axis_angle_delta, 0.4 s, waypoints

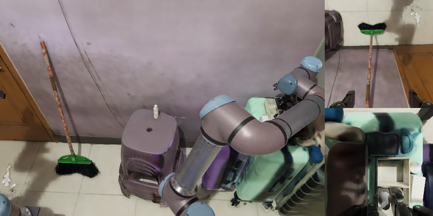R 524 -833 742, 0 0 -100, 1 100 0, 24. L 375 454 953, 52 -2 -85, 2 100 0, 88. Camera -296 -270 1717, 64 3 -77, 5 -100 0

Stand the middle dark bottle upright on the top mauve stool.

right position: 0.0 0.1 6.9; rotation: -0.91 -0.19 -0.37 0.1; gripper: 0.0
